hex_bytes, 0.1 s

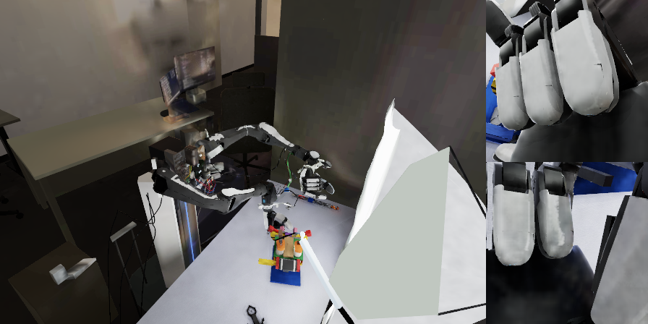R 221 1013 999, 56 19 -81, 26 -96 -5, 29, tips 33 102 75, 35 47 79, 22 77 10, 38 76 -3, 52 74 -17. L 368 764 974, 59 49 -65, -73 -3 -69, 41, tips 32 -102 76, 33 -34 78, 21 -71 12, 35 -70 -1, 51 -70 -13. Camera 1092, 0 53 85, 100 0 0

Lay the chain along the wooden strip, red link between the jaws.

7F17F07B68048117FAA2080080080080080080080080080080080080080080080083E7A67BC81382679F96D800800800800800800800800800800800800800800800
